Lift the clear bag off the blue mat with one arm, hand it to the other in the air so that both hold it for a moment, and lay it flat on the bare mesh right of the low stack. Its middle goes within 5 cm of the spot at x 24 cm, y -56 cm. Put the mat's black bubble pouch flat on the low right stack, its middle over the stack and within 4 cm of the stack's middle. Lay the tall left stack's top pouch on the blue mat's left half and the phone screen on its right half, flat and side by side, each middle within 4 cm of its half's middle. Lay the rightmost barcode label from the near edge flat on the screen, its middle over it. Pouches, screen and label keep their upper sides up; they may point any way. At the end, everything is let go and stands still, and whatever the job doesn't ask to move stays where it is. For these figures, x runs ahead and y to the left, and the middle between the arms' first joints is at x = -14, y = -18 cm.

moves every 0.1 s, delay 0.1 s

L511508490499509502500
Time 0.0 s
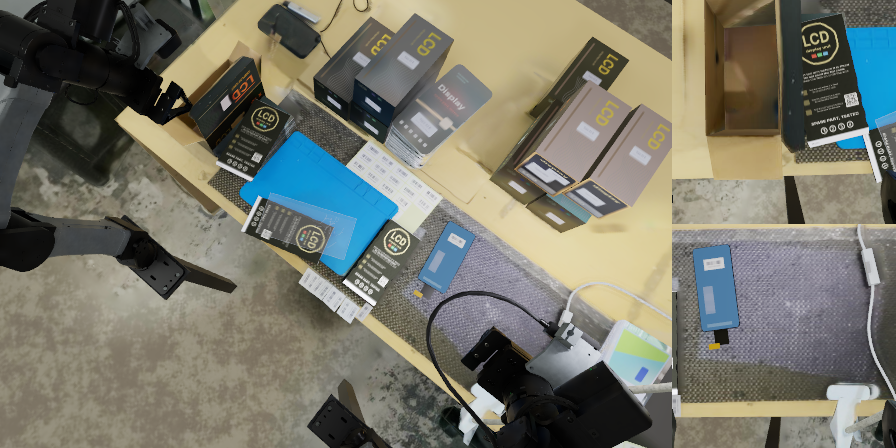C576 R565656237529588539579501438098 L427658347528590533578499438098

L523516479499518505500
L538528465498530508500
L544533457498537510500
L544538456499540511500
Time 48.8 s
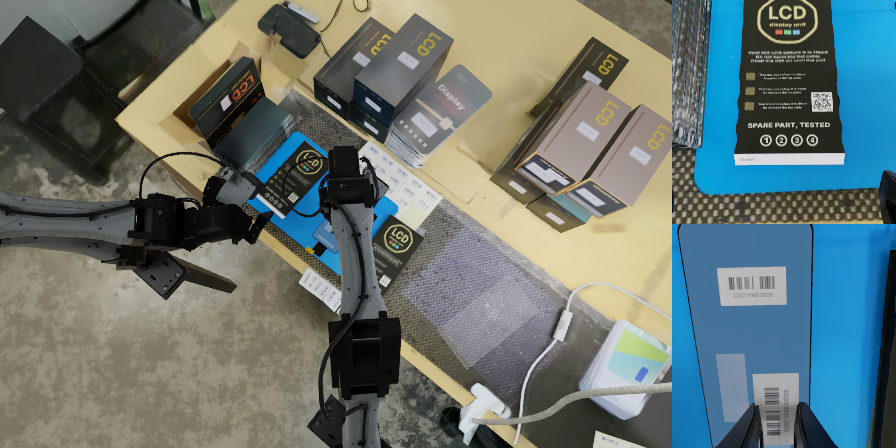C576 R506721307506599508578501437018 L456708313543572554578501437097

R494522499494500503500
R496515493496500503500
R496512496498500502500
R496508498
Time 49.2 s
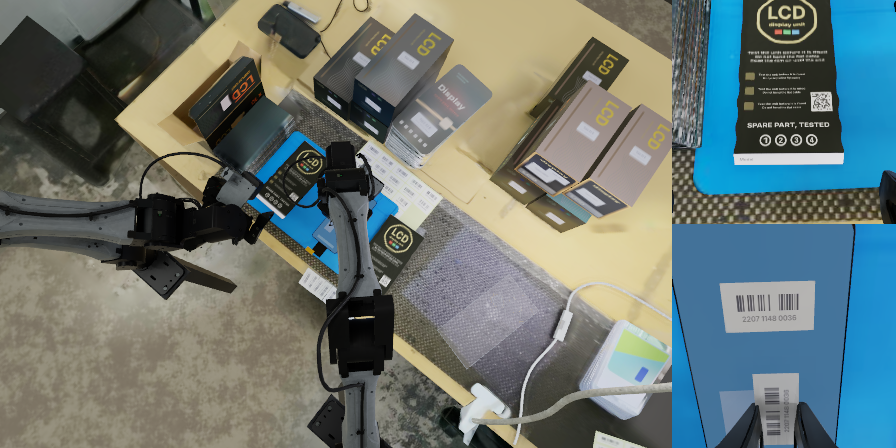C576 R505727306505600503578498437018 L456708313544572554577501437097

R496505499
R496503499
R496502498
R497502498
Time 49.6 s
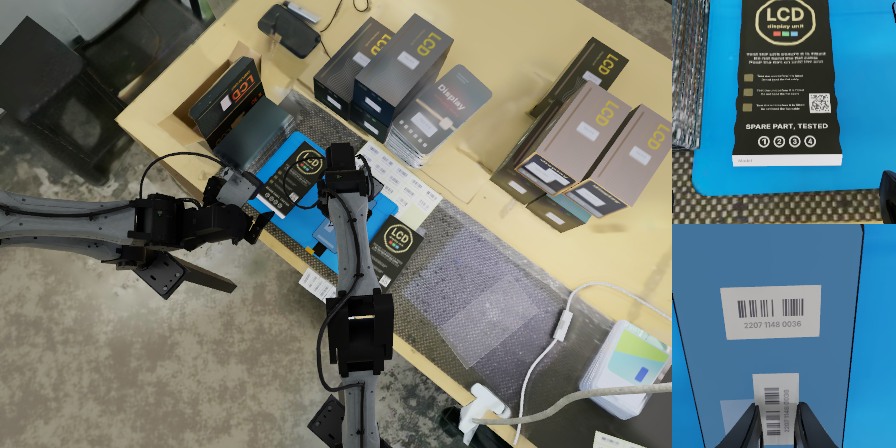C576 R505728307505600504577498437018 L456708313544571554577501437097

R497502498
R497502498
R498501498
R498500498
hold
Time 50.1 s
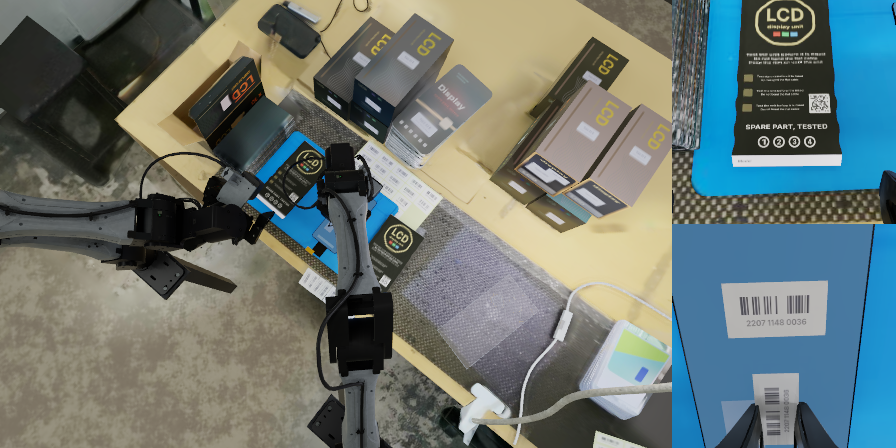C576 R504729307504600503577499437018 L456708313544571554577501437097

hold
hold
hold
R501499500500500500532
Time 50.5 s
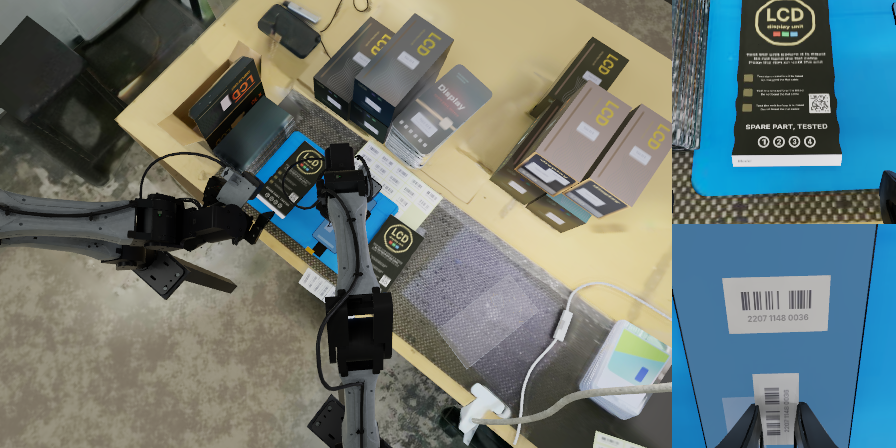C576 R504729306504600502578499437018 L456708313544571554577501437097

R501499500500500500532
R501481500500500500520
R501463499
R500442488507500495500
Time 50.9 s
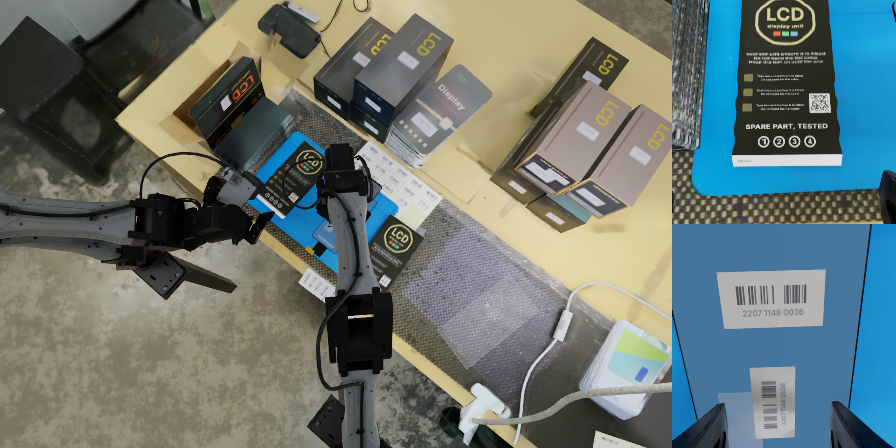C576 R504726306504600501578498437049 L456708313544571554577501437097

R499430476513500491500
R500433467515501488500
R500432480520501488500
R504453497518502491500
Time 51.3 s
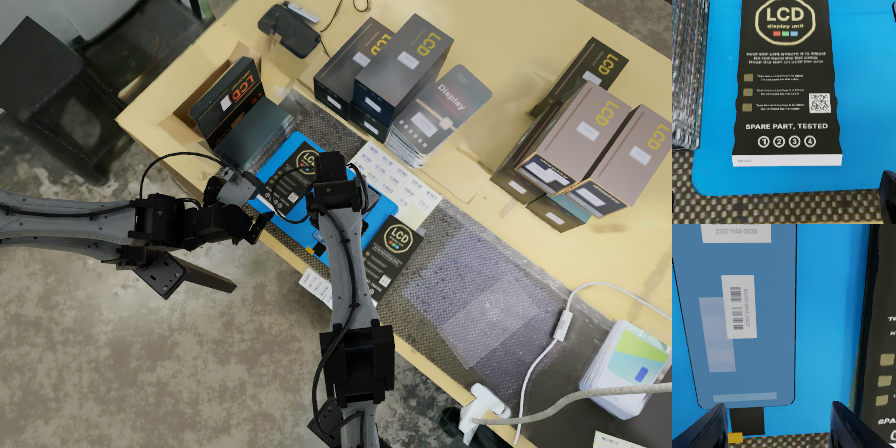C576 R502710295511599508579496439049 L456708313544572554577501437097

R508476505512503494500
R509490508507503496500
R508493506505502497500
R507492506505502497500
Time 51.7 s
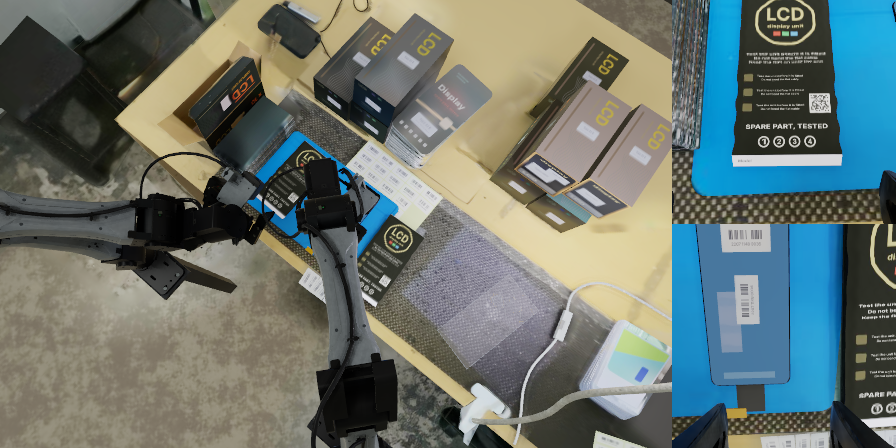C576 R502705294514598514578498438049 L456708313544572554577501437097

R507492506505502497500
R505493504504501498500
R503493503503501499500
R501493501
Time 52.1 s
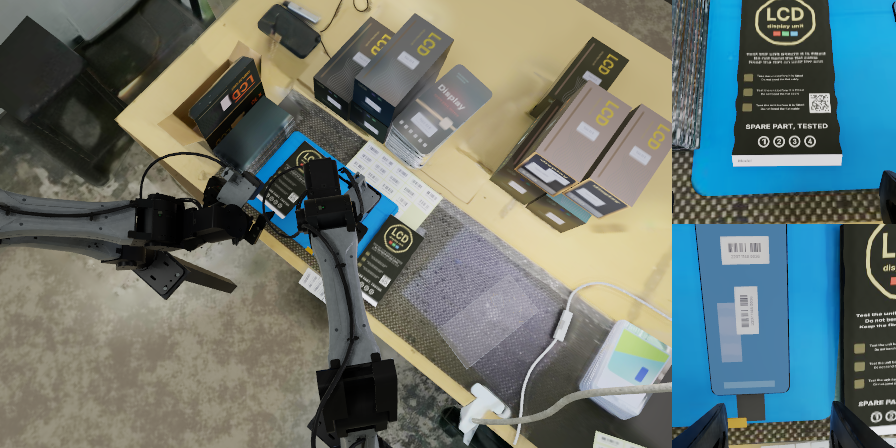C576 R503706296517597516578497437049 L456708313544572554577501437097

R500493501
R500494501
R500495501
R500497500
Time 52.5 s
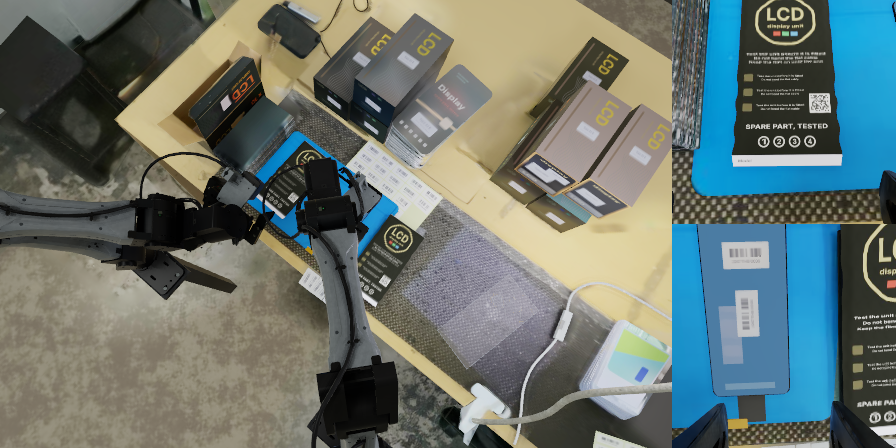C576 R503704296517597517577498437049 L456708313544572554577501437097

hold
hold
hold
hold
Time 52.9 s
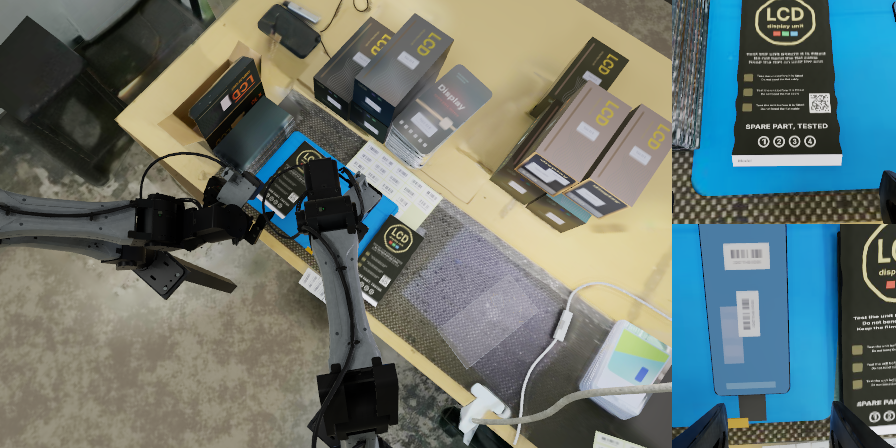C576 R503704296517597518577498437049 L456708313544572554577501437097

hold
hold
hold
hold
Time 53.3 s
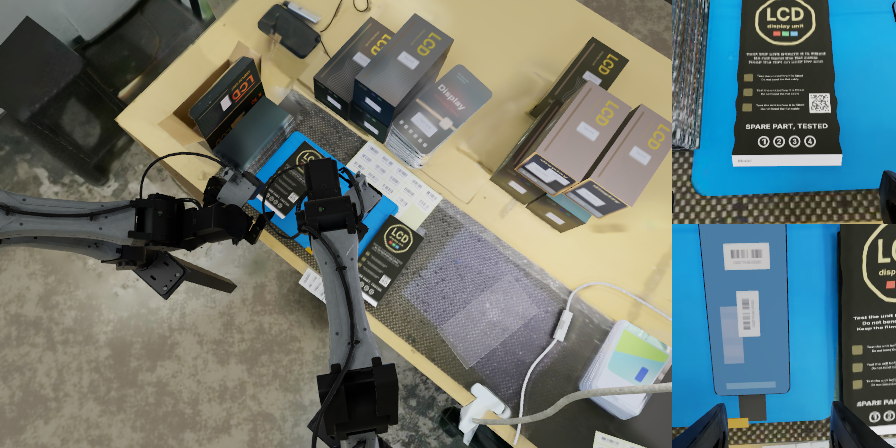C576 R503704296517597518577498437049 L456708313544572554577501437097

hold
hold
hold
hold
